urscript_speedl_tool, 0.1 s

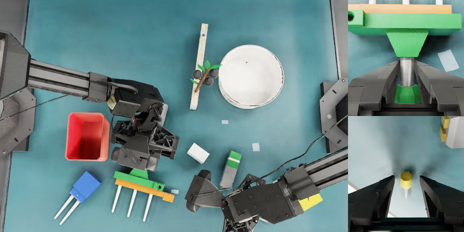R 174 773 -76, 26 96 -12, 42 0 91, 31. L -77 769 49, -15 84 -52, -96 -1 26, 15. Camera 791, 0 98 20, 100 0 0

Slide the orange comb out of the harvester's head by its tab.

speedl(in_tool([-0.007, -0.003, -0.034, 0.00, 0.00, 0.00]), a=5) # right
rq_move(127) # right
speedl(in_tool([0.000, 0.000, 0.000, 0.00, 0.00, 0.00]), a=5) # left
rq_move(234) # left
